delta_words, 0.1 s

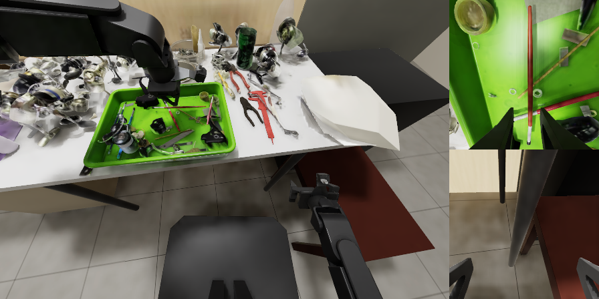R 304 517 161, 12 55 83, 99 -15 -4, 99. L -151 296 353, -2 98 19, 5 19 -98, 26. Base. Camera 356, 0 86 51, 100 -1 0

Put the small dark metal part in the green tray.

R right 0 tipaway 0 L left 1 up 17 away 9 ccw 5 tipright 1 open 1 B500500500
